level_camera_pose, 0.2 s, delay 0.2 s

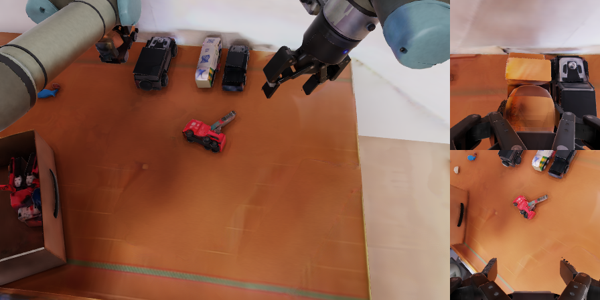R 83 555 464, -43 90 -2, 84 41 36, 88. L -348 731 826, 4 98 20, 99 -1 -17, 65. Camera 856, -5 85 53, 100 5 0
R521639366457590498584541536088 L413683457504598520599499483065

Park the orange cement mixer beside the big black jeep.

L413687458504598520599499483024
